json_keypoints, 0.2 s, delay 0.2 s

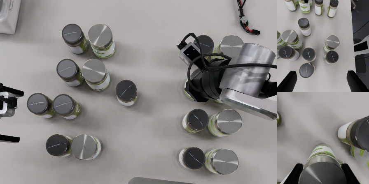R 380 -126 102, 18 21 -96, 76 -65 0, 66. L 220 289 247, 1 -64 -77, -99 -12 9, 88. Camera 170 14 967, 18 2 -98, 12 -99 0
{"right": {"points": [358.3, -151.1, 217.6, 347.2, -98.3, 102.2, 412.1, -154.1, 102.2]}, "left": {"points": [219.6, 365.2, 339.4, 167.0, 282.2, 251.9, 273.8, 295.0, 242.2]}}

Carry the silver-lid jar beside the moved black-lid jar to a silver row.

{"right": {"points": [357.9, -150.2, 212.2, 340.7, -92.1, 96.9, 417.8, -158.3, 96.8]}, "left": {"points": [219.7, 365.2, 339.4, 167.0, 282.2, 251.9, 273.8, 295.0, 242.1]}}
